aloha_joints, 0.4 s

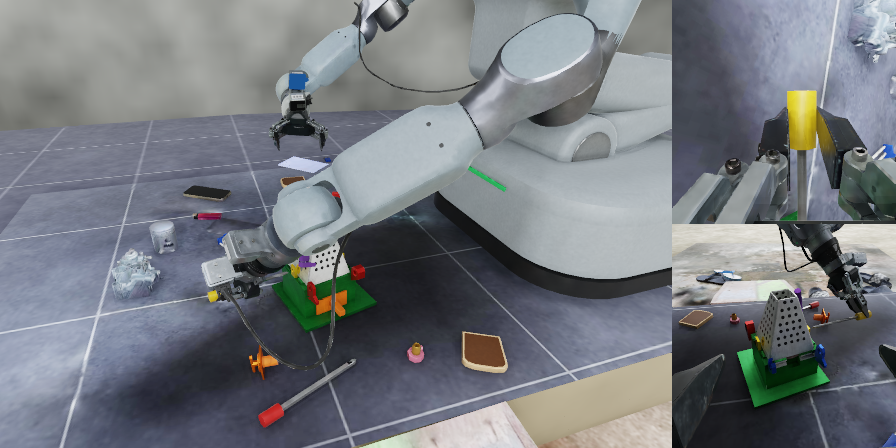R joints -41 36 -22 64 46 33 -65, 418 -197 261, 17 94 -29, 98 -16 7, 101. L joints 19 -70 37 -37 -106 27 1, 654 88 97, 47 -51 -72, 17 -75 64, 18. Camera 642 747 584, -28 -83 -48, -95 31 0
[0.330, -1.216, 0.641, -0.649, -1.845, 0.478, 0.018, 0.17, -0.712, 0.629, -0.378, 1.116, 0.803, 0.578, -1.138, 0.99]

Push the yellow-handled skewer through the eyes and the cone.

[0.356, -1.199, 0.639, -0.693, -1.857, 0.451, 0.007, 0.00, -0.712, 0.629, -0.378, 1.116, 0.802, 0.578, -1.138, 1.00]
